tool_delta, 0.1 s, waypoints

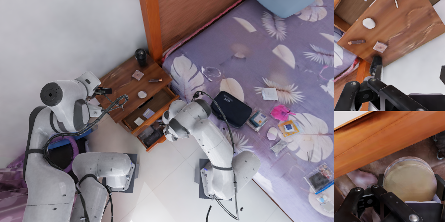R 14 1410 353, -4 100 8, -96 -2 -28, 76. L -323 761 360, 4 88 47, -100 1 5, 89. Camera 1163, 1 95 31, 100 -1 0

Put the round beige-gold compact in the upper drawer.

R514497408501502500459
